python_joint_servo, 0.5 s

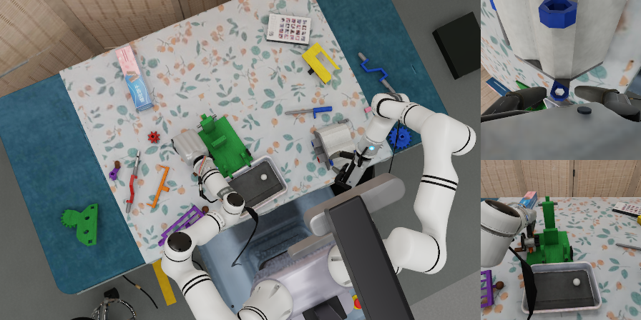R joints 53 -65 5 -69 -21 -69 136, 245 -245 74, 57 43 -70, -80 10 -60, 30, tips -11 70 130, -10 124 137, -17 87 82, -34 86 77, -53 91 74. L joints -68 -110 -26 -70 3 72 -285, 490 126 35, 4 3 -100, 100 8 5, 21, tips -5 72 133, -4 118 140, 7 85 85, 25 87 81, 44 93 78. Camera 255 77 1385, 10 -5 -99, -44 -90 0
right.servo_j([0.931, -1.141, 0.079, -1.205, -0.364, -1.211, 2.371])
right.gripper.move(0.030)
right.move_thumb(-0.011, 0.070, 0.130)
right.move_index(-0.010, 0.124, 0.137)
right.move_middle(-0.017, 0.087, 0.082)
right.move_ring(-0.034, 0.086, 0.077)
right.move_little(-0.053, 0.091, 0.074)
left.servo_j([-1.189, -1.923, -0.456, -1.226, 0.052, 1.251, -4.967])
left.gripper.move(0.021)
left.move_thumb(-0.005, 0.072, 0.133)
left.move_index(-0.004, 0.118, 0.140)
left.move_middle(0.007, 0.085, 0.085)
left.move_ring(0.025, 0.087, 0.081)
left.move_little(0.044, 0.093, 0.078)

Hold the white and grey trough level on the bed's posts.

right.servo_j([0.938, -1.156, 0.080, -1.186, -0.362, -1.217, 2.376])
right.gripper.move(0.000)
right.move_thumb(-0.011, 0.075, 0.129)
right.move_index(-0.009, 0.119, 0.135)
left.gripper.move(0.026)
left.move_thumb(-0.005, 0.073, 0.133)
left.move_index(-0.004, 0.117, 0.140)
